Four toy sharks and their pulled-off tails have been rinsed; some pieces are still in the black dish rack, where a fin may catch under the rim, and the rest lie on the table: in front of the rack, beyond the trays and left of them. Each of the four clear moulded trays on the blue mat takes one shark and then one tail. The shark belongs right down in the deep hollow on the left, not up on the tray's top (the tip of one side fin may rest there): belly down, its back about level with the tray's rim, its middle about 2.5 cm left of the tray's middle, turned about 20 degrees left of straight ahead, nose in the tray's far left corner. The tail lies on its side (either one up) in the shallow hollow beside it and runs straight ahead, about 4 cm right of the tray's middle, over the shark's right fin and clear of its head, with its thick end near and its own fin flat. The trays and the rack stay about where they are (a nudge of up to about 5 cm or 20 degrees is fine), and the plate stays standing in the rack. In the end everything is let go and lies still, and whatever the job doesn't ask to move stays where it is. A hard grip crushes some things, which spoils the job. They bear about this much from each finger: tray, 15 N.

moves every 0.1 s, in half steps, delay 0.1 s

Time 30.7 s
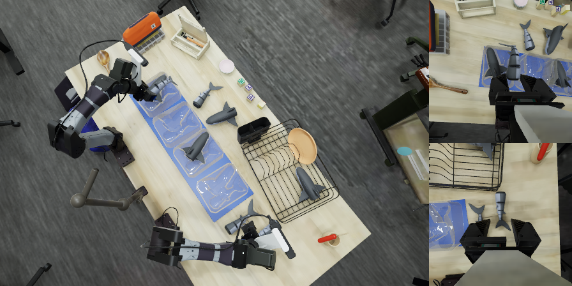C573 R550792240544587525550500413071 L429777398546583532567491426046

R566534535 L482552482489504513490
R577540540 L477570474486504516490
R570534531 L477572472486506516490
R563542522496504496500 L475576470484504518490
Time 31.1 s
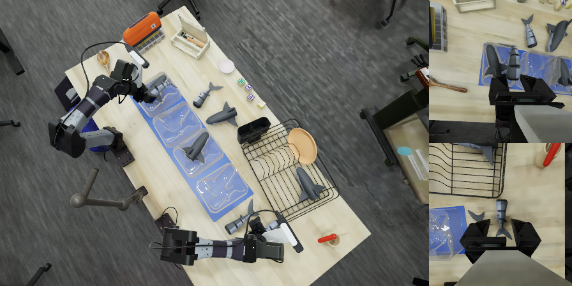C573 R560799246541587526551502414071 L428783396543586528567491426046

R556550518495504494500 L473578473484504520490
R544556514496504496500 L469582471482504522490
R531554511496504496500 L469584471482504522490
R523532504495504494500 L473574475486504518490
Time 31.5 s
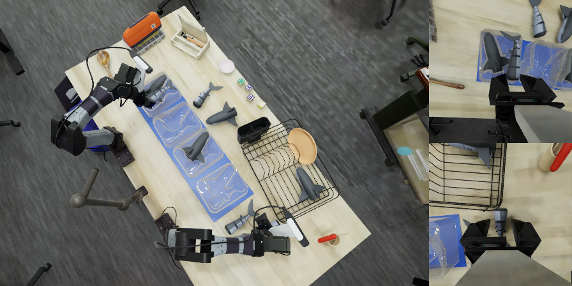C573 R566808249541587526550502414071 L424792393535591521567491427046

R514514501495502494500 L478566480489504513490
R506508499 L485548488495504509490
R498512500 L491532493497504506490
R496514500 L493522495
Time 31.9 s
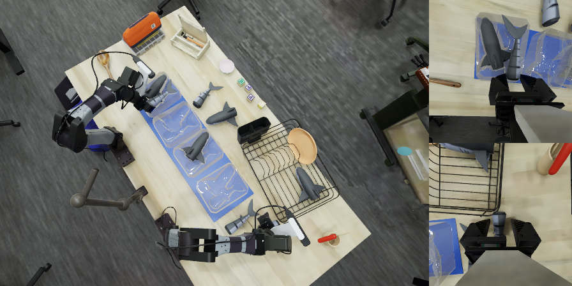C573 R568808249544586525550500413071 L422798391531593518567492426046

R496514500 L493520495
R494514501496502502484 L493520493496502504514
R492514501498502502484 L493520493496502502510
R490512501498502504460 L493518491496502502509
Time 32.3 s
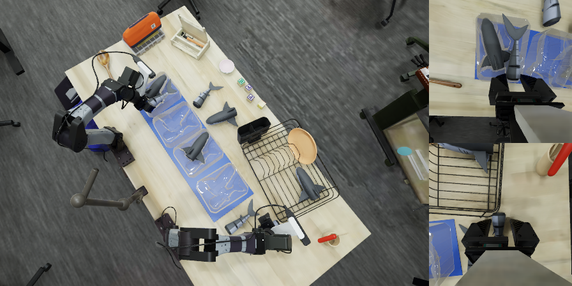C573 R569808249545586524550498413056 L422799391531593518567492426056

R492508499500500504460 L495514492
R496504500500500502460 L491482489
R496504500500500502460 L487452487
R496504500500500502460 L487446487
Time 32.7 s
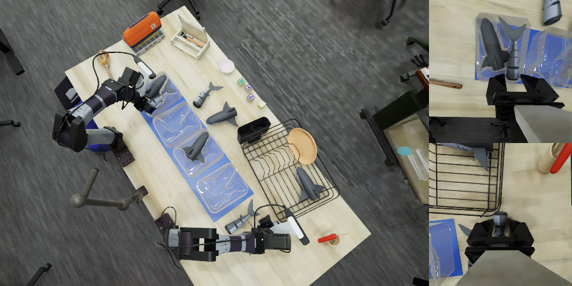C573 R568809249544587523549498413045 L422798390530594517566492425056

R480472502 L509420487498502502519
R464442506 L531406485498504502519
R454424503500494502490 L556428480499506506511
R452408501498488500490 L572462474495504509500
